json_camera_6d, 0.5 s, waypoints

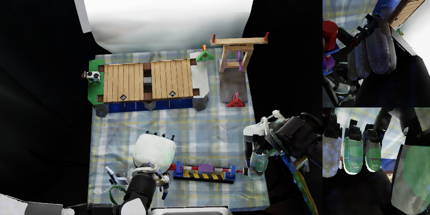R 231 162 822, -58 72 39, -10 41 -91, 17, tips 51 97 65, 57 57 70, 29 84 -6, 46 77 -14, 60 74 -27. L 11 156 840, 47 37 80, 14 -93 35, 17, tips 25 -92 77, 28 -52 82, 19 -76 9, 36 -75 -1, 51 -74 -12. Camera 924, -6 -36 -93
{"right": {"position": [0.231, 0.162, 0.822], "rotation": [0.810, 0.564, 0.160, -0.105, 0.408, -0.907], "gripper": 0.017, "thumb": [0.051, 0.097, 0.065], "index": [0.057, 0.057, 0.070], "middle": [0.029, 0.084, -0.006], "ring": [0.046, 0.077, -0.014], "little": [0.060, 0.074, -0.027]}, "left": {"position": [0.011, 0.156, 0.840], "rotation": [-0.872, 0.053, 0.487, 0.137, -0.928, 0.347], "gripper": 0.017, "thumb": [0.025, -0.092, 0.077], "index": [0.028, -0.052, 0.082], "middle": [0.019, -0.076, 0.009], "ring": [0.036, -0.075, -0.001], "little": [0.051, -0.074, -0.012]}}

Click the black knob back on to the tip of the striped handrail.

{"right": {"position": [0.216, 0.162, 0.824], "rotation": [0.814, 0.557, 0.165, -0.096, 0.409, -0.907], "gripper": 0.001, "thumb": [0.051, 0.097, 0.065], "index": [0.057, 0.057, 0.070], "middle": [0.029, 0.084, -0.006], "ring": [0.046, 0.077, -0.014], "little": [0.060, 0.074, -0.027]}, "left": {"position": [0.013, 0.154, 0.840], "rotation": [-0.873, 0.051, 0.485, 0.136, -0.930, 0.341], "gripper": 0.000, "thumb": [0.025, -0.092, 0.077], "index": [0.028, -0.052, 0.082], "middle": [0.019, -0.076, 0.009], "ring": [0.036, -0.075, -0.001], "little": [0.051, -0.074, -0.012]}}
